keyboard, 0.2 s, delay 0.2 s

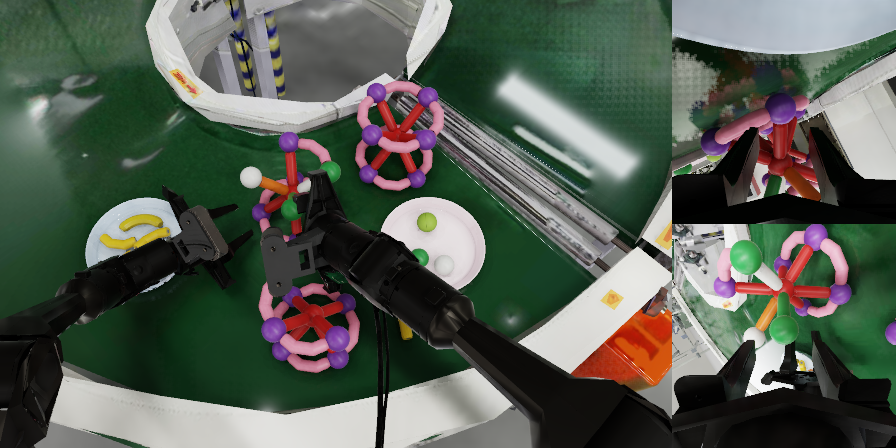R -54 669 339, -43 67 61, 11 71 -70, 52. L -168 791 395, 63 41 66, -50 -43 75, 41. Camera 838, -1 90 44, 100 1 0

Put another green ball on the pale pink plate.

L> d1
